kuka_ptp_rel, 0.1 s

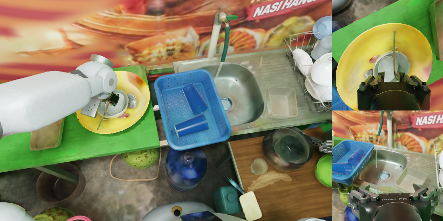R joints -142 48 110 121 53 -31 -49, 297 -466 338, 74 30 -60, 37 -93 0, 102. L joints 109 61 -55 -105 33 -39 27, 524 221 286, 29 9 -95, 39 89 21, 32. Camera 103 66 1034, 43 -7 -90, -15 -99 0

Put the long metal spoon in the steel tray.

L: PTP_REL {A1 0.07, A2 0.05, A3 -0.03, A4 0.09, A5 -0.24, A6 -0.01, A7 0.02}
L: GRIP(31.7)
